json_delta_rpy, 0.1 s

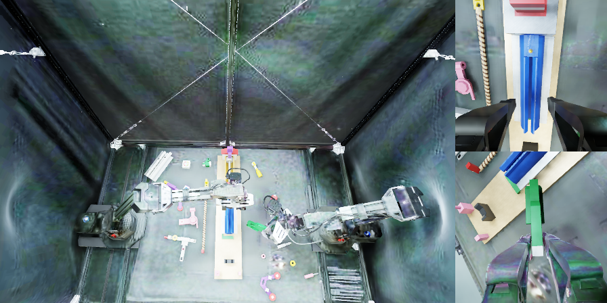R -23 -163 146, -1 60 -80, 77 -50 -40, 11. L 68 -17 125, 1 9 -100, 4 -100 -9, 40. Camera -208 17 1216, 45 -1 -89, 2 -100 2

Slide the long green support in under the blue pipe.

{"right": {"position": {"x": -4.3, "y": 0.3, "z": -3.5}, "rotation": {"roll": 0.1, "pitch": -0.2, "yaw": 1.5}, "grip": 0.00}}
